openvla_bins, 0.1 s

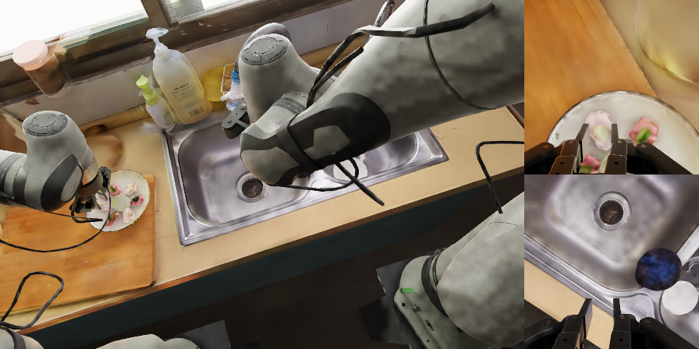R 45 -18 754, 12 44 89, 61 -74 28, 26. L -443 74 873, -17 47 87, 35 -80 49, 27. Camera 807, -12 -44 -89

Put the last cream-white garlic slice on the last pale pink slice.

128 128 128 128 128 128 75 129 126 124 128 129 127 80
